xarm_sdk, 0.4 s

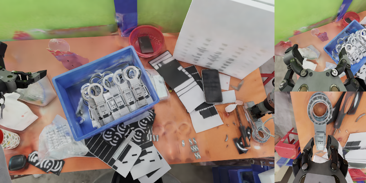R 357 -475 50, -14 -4 -99, -27 96 0, 44. L 457 356 292, 78 -20 -60, -26 -96 -3, 121. Camera 198 13 851, 30 0 -95, 1 -100 0
right.set_servo_cartesian([356.9, -474.8, 49.8, -179.9, -8.4, -164.5])
right.set_gripper_position(307)
left.set_servo_cartesian([456.5, 356.1, 292.2, -177.4, -53.4, -17.3])
left.set_gripper_position(850)

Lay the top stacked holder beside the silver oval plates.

right.set_servo_cartesian([356.7, -474.3, 58.8, -179.9, -8.4, -164.6])
right.set_gripper_position(139)
